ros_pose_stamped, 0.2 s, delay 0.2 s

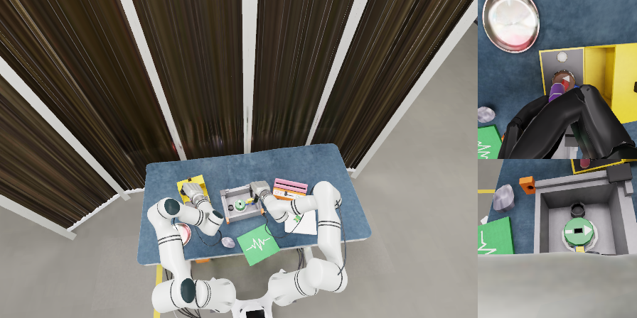R 429 -59 120, -22 54 -81, 98 12 -18, 21, tips -17 98 107, -35 117 133, -30 86 77, -42 85 60, -61 80 54. L 444 242 165, -3 13 -99, 99 15 -1, 18, tips 9 94 109, 33 113 139, 31 83 84, 45 84 68, 61 80 58. Camera -95 34 1296, 55 -3 -83, -10 -99 -3
right_pose: {position: {x: 0.4288, y: -0.0586, z: 0.1203}, orientation: {x: -0.651, y: -0.694, z: -0.129, w: 0.280}}
right_gripper: {position: 0.0209}
right_thumb: {thumb_x: -0.0167, thumb_y: 0.0979, thumb_z: 0.1065}
right_index: {index_x: -0.0348, index_y: 0.1170, index_z: 0.1334}
right_middle: {middle_x: -0.0301, middle_y: 0.0863, middle_z: 0.0774}
right_ring: {ring_x: -0.0420, ring_y: 0.0855, ring_z: 0.0598}
right_little: {little_x: -0.0610, little_y: 0.0804, little_z: 0.0538}
left_pose: {position: {x: 0.4442, y: 0.2420, z: 0.1653}, orientation: {x: -0.651, y: -0.756, z: -0.039, w: 0.051}}
left_gripper: {position: 0.0185}
left_thumb: {thumb_x: 0.0087, thumb_y: 0.0944, thumb_z: 0.1087}
left_index: {index_x: 0.0327, index_y: 0.1131, index_z: 0.1392}
left_middle: {middle_x: 0.0307, middle_y: 0.0829, middle_z: 0.0835}
left_ring: {ring_x: 0.0446, ring_y: 0.0839, ring_z: 0.0676}
left_little: {little_x: 0.0608, little_y: 0.0805, little_z: 0.0576}

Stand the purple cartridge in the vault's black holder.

right_pose: {position: {x: 0.4082, y: -0.0722, z: 0.1371}, orientation: {x: -0.658, y: -0.655, z: -0.156, w: 0.337}}
right_gripper: {position: 0.0278}
right_thumb: {thumb_x: -0.0165, thumb_y: 0.0981, thumb_z: 0.1061}
right_index: {index_x: -0.0348, index_y: 0.1162, index_z: 0.1332}
left_pose: {position: {x: 0.4445, y: 0.1959, z: 0.1919}, orientation: {x: -0.651, y: -0.757, z: -0.041, w: 0.047}}
left_gripper: {position: 0.0060}
left_thumb: {thumb_x: 0.0088, thumb_y: 0.0943, thumb_z: 0.1091}
left_index: {index_x: 0.0327, index_y: 0.1132, index_z: 0.1393}
left_little: {little_x: 0.0608, little_y: 0.0805, little_z: 0.0575}
